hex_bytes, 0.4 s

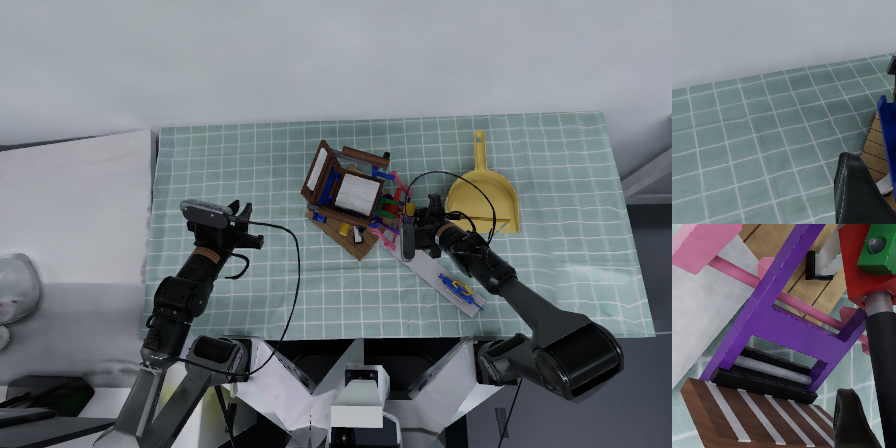R 139 939 310, -26 77 58, -6 -61 79, 27. L -234 762 276, 24 49 84, 96 0 -27, 20. Camera 1062, -6 95 30, 100 6 0

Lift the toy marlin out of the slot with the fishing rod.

7FF7FA670800800800B7E800800800800800800CC8
